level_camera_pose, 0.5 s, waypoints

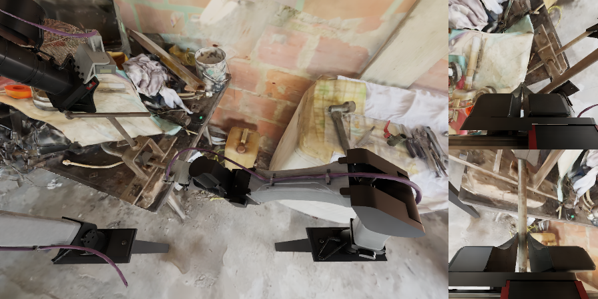R -113 543 233, -74 51 44, 26 -39 88, 20. L -343 313 317, 19 88 44, 60 25 -76, 0. Camera 567, 0 85 52, 100 0 0
R472636308426551544526461588020 L414578329519588544560525424000

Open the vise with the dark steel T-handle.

R471635308426550544525461588000 L429576305521586547558528423000
